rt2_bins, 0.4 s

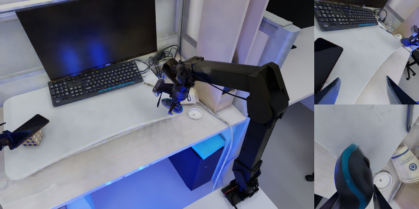R 364 -237 64, 31 -5 -95, 55 -80 22, 39. L 418 305 139, 43 -82 -37, -62 -57 54, 67. Camera -135 106 688, 62 -32 -72, -46 -89 0

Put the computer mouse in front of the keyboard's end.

0 167 157 131 93 98 223 180 117 72 143 83 193 151 89
